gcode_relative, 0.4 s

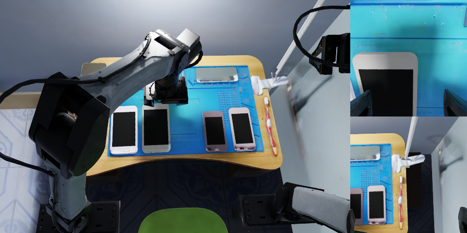R 273 -314 308, 50 0 -87, 0 -100 -1, 98. L 299 34 68, 1 3 -100, 2 -100 -3, 68. Camera -10 40 723, 37 -5 -93, -4 -100 3

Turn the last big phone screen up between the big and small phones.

T1 G91 G1 X0.0 Y0.0 Z0.0 A0.0 B0.0 C0.0 S98.0
T2 G91 G1 X21.0 Y42.7 Z5.0 A0.1 B-0.1 C-0.2 S98.2
